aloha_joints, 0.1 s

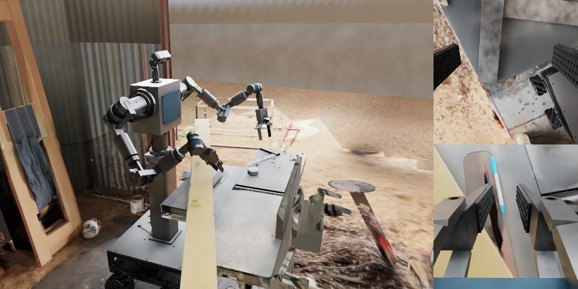R joints 132 -72 -99 -90 65 105 -48, 435 -116 99, 13 67 -73, 98 -19 0, 27. L joints -131 -65 108 -92 -39 110 4, 568 467 104, 22 -11 -97, -43 -90 1, 93. Camera 992 -1672 847, -32 88 -34, 94 34 0
[-2.291, -1.141, 1.890, -1.611, -0.682, 1.914, 0.063, 1.00, 2.304, -1.264, -1.722, -1.578, 1.138, 1.840, -0.835, 0.29]

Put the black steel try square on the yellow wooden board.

[-2.338, -1.122, 1.881, -1.481, -0.709, 1.809, 0.211, 1.00, 2.281, -1.158, -1.640, -1.570, 1.221, 1.889, -0.901, 0.30]
